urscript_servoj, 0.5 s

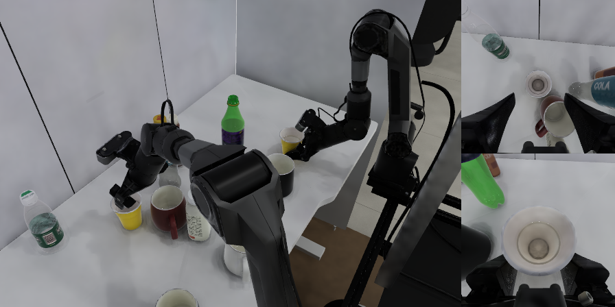R joints 9 109 -4 0 -59 -1, 263 -271 28, 73 10 -67, 13 -99 0, 57. L joints -23 110 -81 21 41 -42, 452 174 141, 48 5 -88, 10 -99 0, 90. Camera -41 519 754, 41 -62 -67, -83 -56 0
servoj([0.1504, 1.9062, -0.0674, 0.0014, -1.0234, -0.0131]) # right
rq_move(110) # right
servoj([-0.4049, 1.9136, -1.4147, 0.3729, 0.7084, -0.7253]) # left
rq_move(25) # left

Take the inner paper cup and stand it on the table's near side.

rq_move(116) # right
servoj([-0.4016, 1.9144, -1.4212, 0.3917, 0.7059, -0.7270]) # left
rq_move(24) # left
